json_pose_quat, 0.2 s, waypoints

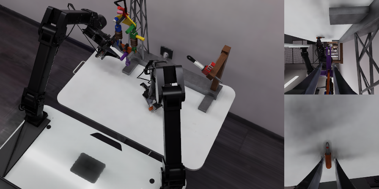R 312 -67 16, -13 4 -99, -36 -93 1, 27. L 422 154 136, -4 -91 -42, 100 -6 3, 29. Camera -399 -397 1233, 51 27 -82, 48 -88 0
{"right": {"position": [0.312, -0.067, 0.016], "rotation": [0.007, -0.981, 0.184, 0.067], "gripper": 0.027}, "left": {"position": [0.422, 0.154, 0.136], "rotation": [0.378, 0.618, 0.572, -0.386], "gripper": 0.029}}

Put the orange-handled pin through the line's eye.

{"right": {"position": [0.312, -0.067, 0.013], "rotation": [0.008, -0.980, 0.187, 0.065], "gripper": 0.028}, "left": {"gripper": 0.030}}
